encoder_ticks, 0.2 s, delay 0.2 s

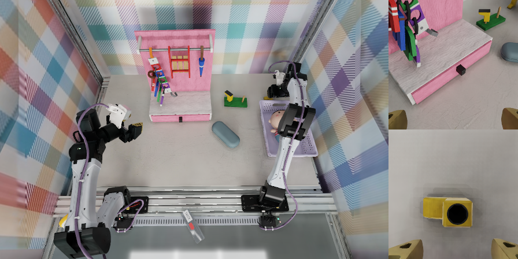R joints -16 142 131 -55 -9 -20, 558 -446 73, 42 4 -91, 8 -100 0, 46. L joints 8 49 52 -37 41 24, 267 232 282, 71 -57 -42, -62 -78 1, 64. Camera -161 1 954, 50 0 -87, -1 -100 -1
1865,3669,3537,1423,1943,1822,46,2139,2603,2641,1625,2513,2324,64

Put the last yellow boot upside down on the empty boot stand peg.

1868,3717,3586,1429,1940,1820,46,2139,2603,2641,1625,2513,2324,64
